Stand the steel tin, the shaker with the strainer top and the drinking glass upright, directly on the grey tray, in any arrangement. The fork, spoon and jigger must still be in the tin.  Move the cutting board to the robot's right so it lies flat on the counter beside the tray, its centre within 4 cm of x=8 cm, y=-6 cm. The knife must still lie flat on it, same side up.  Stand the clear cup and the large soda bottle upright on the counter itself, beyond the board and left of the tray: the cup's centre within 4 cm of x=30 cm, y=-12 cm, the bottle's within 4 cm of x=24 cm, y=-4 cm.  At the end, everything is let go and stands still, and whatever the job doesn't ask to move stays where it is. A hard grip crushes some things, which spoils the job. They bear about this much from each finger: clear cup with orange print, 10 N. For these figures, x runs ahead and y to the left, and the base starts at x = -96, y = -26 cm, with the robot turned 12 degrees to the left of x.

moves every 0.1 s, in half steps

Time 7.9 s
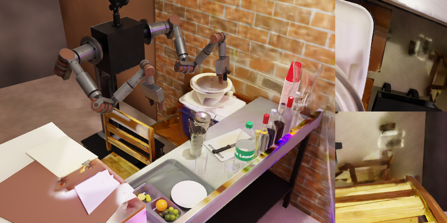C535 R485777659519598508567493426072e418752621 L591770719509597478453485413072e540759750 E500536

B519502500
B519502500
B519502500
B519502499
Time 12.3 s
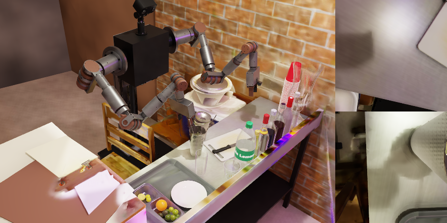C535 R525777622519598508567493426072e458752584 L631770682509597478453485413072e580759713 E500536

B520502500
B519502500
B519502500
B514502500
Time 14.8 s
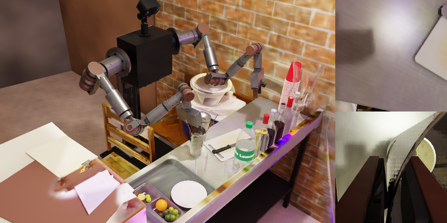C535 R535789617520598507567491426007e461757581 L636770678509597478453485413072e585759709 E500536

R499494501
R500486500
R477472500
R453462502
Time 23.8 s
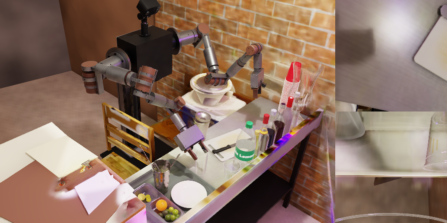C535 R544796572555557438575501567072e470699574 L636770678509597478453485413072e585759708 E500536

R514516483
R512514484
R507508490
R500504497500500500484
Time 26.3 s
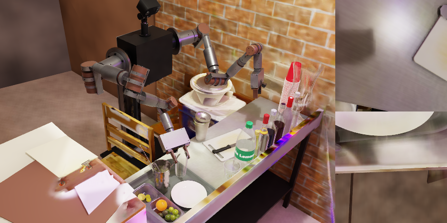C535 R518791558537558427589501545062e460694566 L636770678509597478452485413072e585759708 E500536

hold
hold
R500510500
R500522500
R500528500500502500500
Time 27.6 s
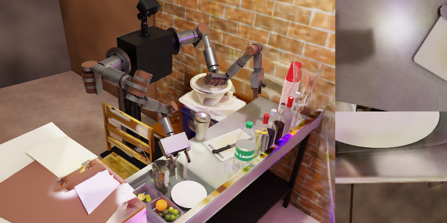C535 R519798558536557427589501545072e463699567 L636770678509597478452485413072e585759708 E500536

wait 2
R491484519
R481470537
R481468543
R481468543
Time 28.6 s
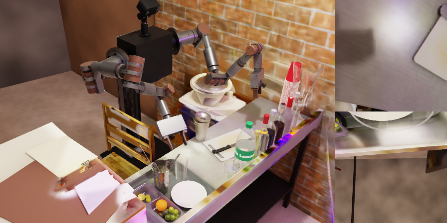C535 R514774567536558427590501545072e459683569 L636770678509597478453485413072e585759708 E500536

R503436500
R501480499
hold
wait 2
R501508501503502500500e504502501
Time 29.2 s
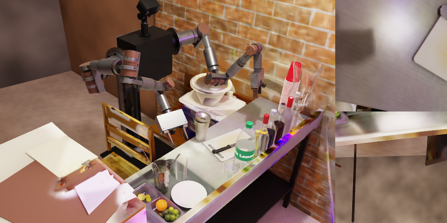C535 R515768567536557426590500544072e457678569 L636770678509597478452485413072e585759708 E500536

R503532506514510500500e506510500
R506562511530522498500e507518498
R512584520544534495500e511524497
R521596531554542490500e513530498
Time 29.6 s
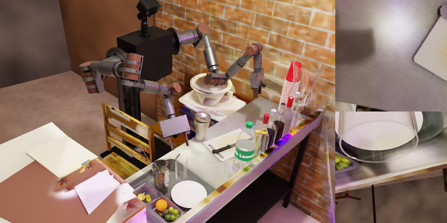C535 R517783571525575438596487524072e458682569 L636770677509597478452485413072e585759708 E500536

R536598543561552486500e514536497
R558592550565560479500e516542498
R580578549566566472500e514544497
R603558537567572467500e513546498
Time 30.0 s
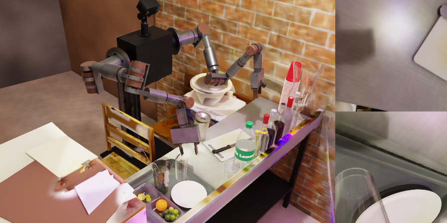C535 R532802582521594473589471466072e461691568 L636770677509597478452485413072e585759708 E500536

R624536521564574462500e513544498
R636512497556572459500e511542500
R634492473550568459500e508540500
R619480456543560461500e506534500
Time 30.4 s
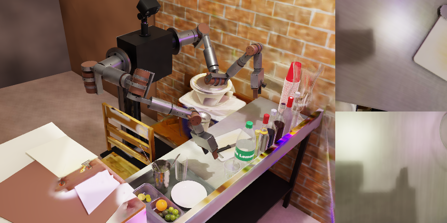C535 R562803580544590496547474416072e463699568 L636770677509597478452485413072e585759708 E500536

R598474447533552465500e506530500
R570478450523538475500e504522501
R539486468512520487500e504514501
R512496490503506494500e501504501
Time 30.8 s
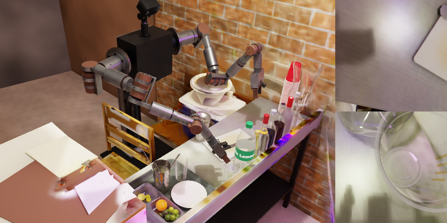C535 R575798571557582497521482404072e464703568 L636770677509597478452485413072e585759708 E500536

hold
hold
hold
hold
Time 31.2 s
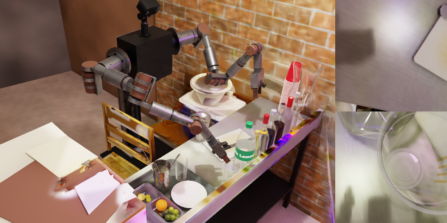C535 R575799571558582497521482404072e464704568 L636770677509597478452485413072e585759708 E500536

R506508503500500500468
R511518505500500503468
R513524510500500503489
R510518507
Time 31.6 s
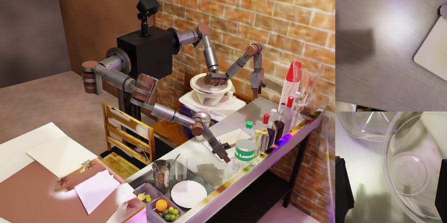C535 R577802572557582497521482404042e467707570 L636770677509597478452485413072e585759708 E500536

R510518504
R514520500
R516522501
R516524501
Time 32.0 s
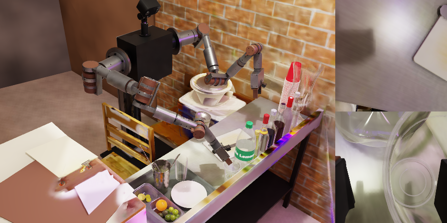C535 R580806572557582497521481404042e469712573 L636770677509597478452485413072e585759708 E500536

R516524501
R516524501
R510518501
R504508501500500500472
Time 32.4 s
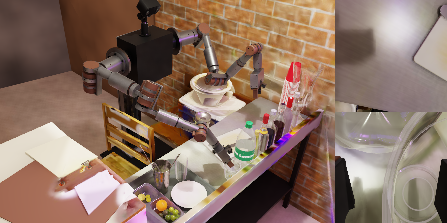C535 R583810572557582497521482404032e471718575 L636770677509597478452485413072e585759708 E500536

R501502501500500500472
R500500500500500500491
hold
hold
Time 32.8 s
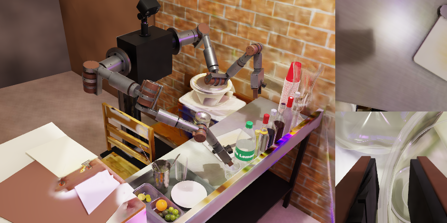C535 R583811572557582497521482404014e471718575 L636770677509597478452485413072e585759708 E500536

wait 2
R490498493
R480498486
R478498482
R480498481
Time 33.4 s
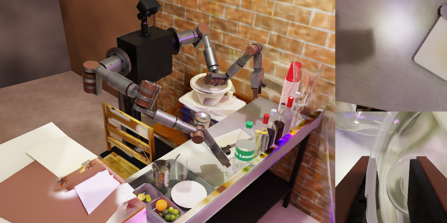C535 R579811570556583497521482404014e468717572 L636770678509597478452485413072e585759708 E500536

R478500482
R480498481
R480498481
R480498483
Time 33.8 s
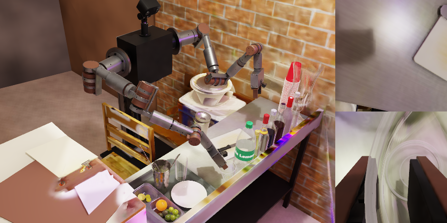C535 R575811567556583497521482404014e465715568 L636770678509597478452485413072e585759708 E500536

R480498483
R480498481
R478500479
R478500482
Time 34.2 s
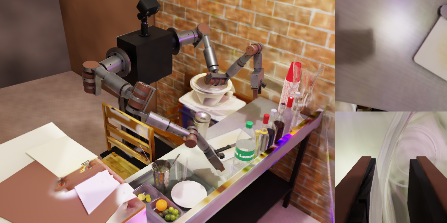C535 R570811563556583497521483404014e461714565 L636770678509597478453485413072e585759708 E500536

R478498482
R478498482
R478498479
R481498482
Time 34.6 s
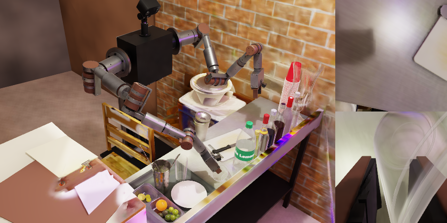C535 R565811559556583497521483404014e457712561 L636770678509597478453485413072e585759708 E500536

R490498490500500500526
R499500499500500500526
R500500500500500500507
hold
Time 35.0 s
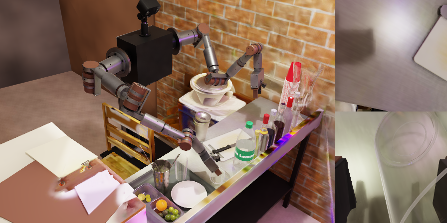C535 R565811558556583497521482404040e456712561 L636770678509597478453485413072e585759708 E500536

hold
hold
R486478500
R470458502
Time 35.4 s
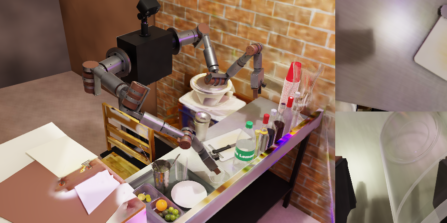C535 R563808559556583498521483404040e455709560 L636770678509597478453485413072e585759708 E500536

R469450501
R469450498
R483426498
R497400497
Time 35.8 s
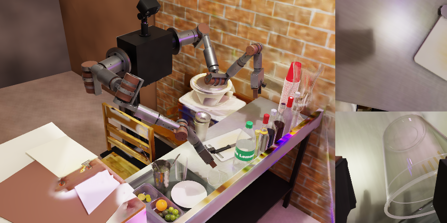C535 R557795559556583497521482404040e449697557 L636770678509597478453485413072e585759708 E500536

R503390500500500497532
R504392498500500497532
R504436498499500499512
R504480498
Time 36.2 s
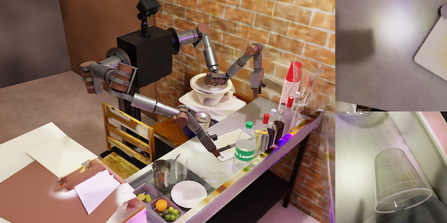C535 R558777558558582497521482404072e445687557 L636770678509597478453485413072e585759708 E500536

hold
hold
hold
R496510493499500501460
R494518486496500504460
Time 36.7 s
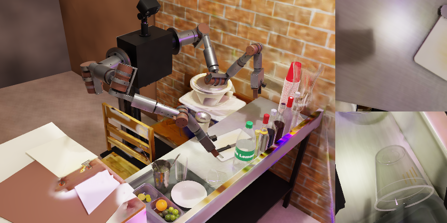C535 R558779558557582496521481404044e445687557 L636770678509597478453485413072e585759708 E500536

R493522485496500504467
R493520485496500504482
R493522485496500504493
R495518487496500504500
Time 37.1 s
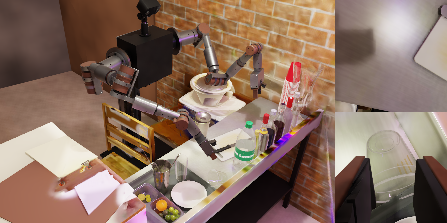C535 R556783555554584494521479405019e447689557 L636770678509597478453485413072e585759708 E500536

R494520486
R494520486496500504500
R493522485494500506500
R494522483496500504500
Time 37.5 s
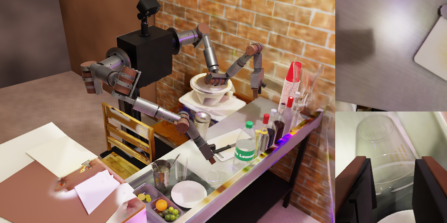C535 R555788551551585491522477405019e448691558 L636770678509597478453485413072e585759708 E500536

R494522486496500504500
R493520487
R494518486497500503500
R493522485494500506500
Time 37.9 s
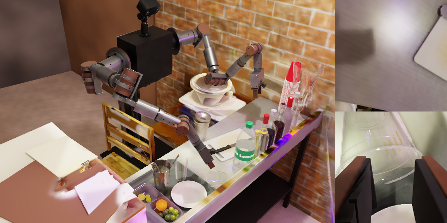C535 R553792548549587488523475406019e449693558 L636770678509597478453485413072e585759708 E500536

R494522483494500506500
R494522486496500504500
R493522485496500504500
R494518486
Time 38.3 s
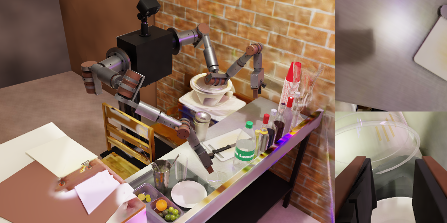C535 R552797545546588485524472407019e451695559 L636770678509597478453485413072e585759708 E500536

R500520494
R503526500
R503528503
R503528503
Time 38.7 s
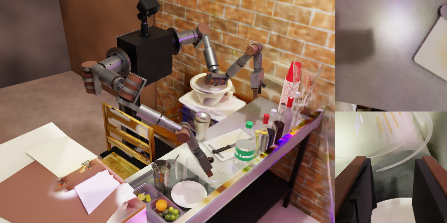C535 R552803544545588485524472407019e452699559 L636770678509597478453485413072e585759708 E500536

R503516503
R509512505
R516516507
R517516508
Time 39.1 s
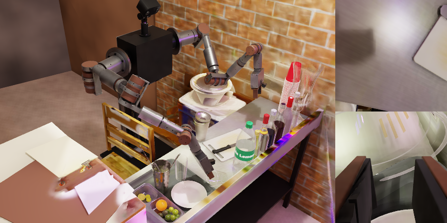C535 R554806545544588485524472407019e455702560 L636770678509597478452485413072e585759708 E500536

R520506511
R523496511
R524492512
R524490512
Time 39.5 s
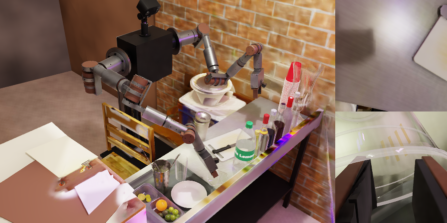C535 R559805547545588485524472407019e459704563 L636770678509597478452485413072e585759708 E500536

R524492512
R523494511
R521494509
R521496509
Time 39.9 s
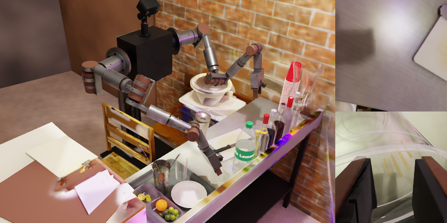C535 R564804549545588485524472407019e462705566 L636770678509597478452485413072e585759708 E500536

R519498509
R514498508
R516498507
R516500507
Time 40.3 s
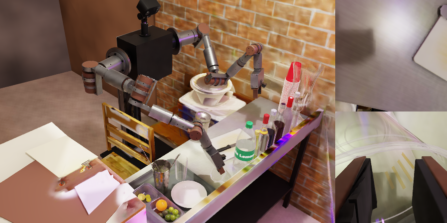C535 R568804551545588485524472407019e465706568 L636770678509597478452485413072e585759708 E500536

R513500507
R510500507
R511500505
R511500505
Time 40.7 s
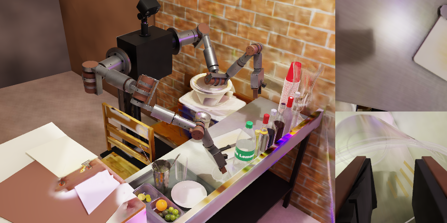C535 R570804552545588485524472407019e467708570 L636770678509597478452485413072e585759708 E500536

R506500503
R503502503
R506502503
R507502504
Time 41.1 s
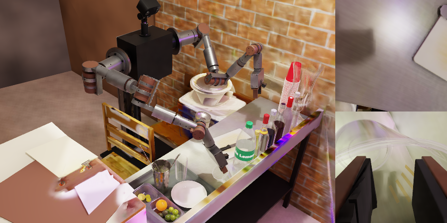C535 R572804552545588485524472407019e468709571 L636770678509597478452485413072e585759708 E500536

R507502504
R506500503
R504500501
R504500501
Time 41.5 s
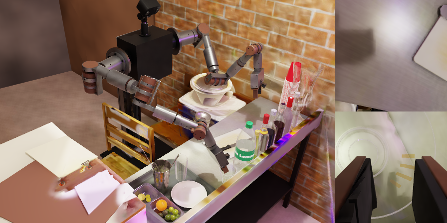C535 R573804553545588485524471407019e469710572 L636770678509597478452485413072e585759708 E500536

R504500501
R504500501
R504502504
R504502504
